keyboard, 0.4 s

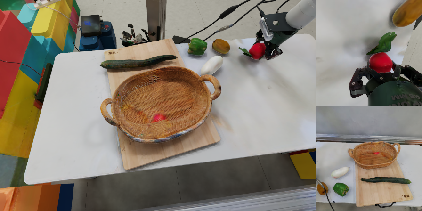R 491 518 557, 4 96 29, -28 -27 92, 74. Camera 555, 0 89 45, 100 -1 0

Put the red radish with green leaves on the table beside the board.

> f5 s1 x41
